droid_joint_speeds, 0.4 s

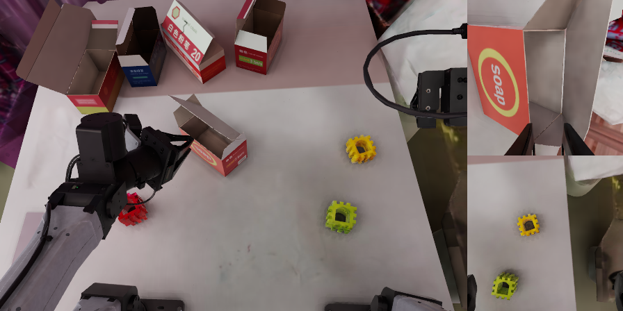R joints -12 77 97 -83 -5 -11, 277 -273 301, 46 0 -89, 0 -100 0, 98. L joints -3 63 31 -10 29 -67, 301 131 131, 63 -52 -57, 44 -36 82, 21. Camera 2 -6 722, 42 7 -90, 3 -100 -6

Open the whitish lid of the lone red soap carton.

[0.00, 0.00, 0.00, 0.00, 0.00, 0.00, 0.00, 0.01, 0.01, 0.01, -0.01, 0.01, 0.01, 0.93]
